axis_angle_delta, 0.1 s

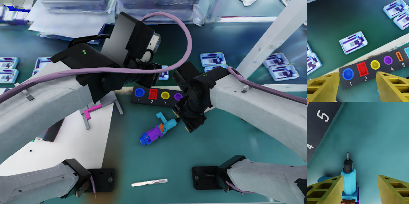R 187 -112 57, -5 9 -99, -85 -53 -1, 45. L 308 18 204, 59 -28 -76, -43 -90 0, 49. Camera 22 2 590, 41 -1 -91, -2 -100 0

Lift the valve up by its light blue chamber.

right position: 0.6 2.9 -0.2; rotation: 0.51 0.45 -0.73 2.5; gripper: 4.6
left position: -3.2 1.8 2.2; rotation: -0.06 -0.08 -1.00 8.1; gripper: 5.0
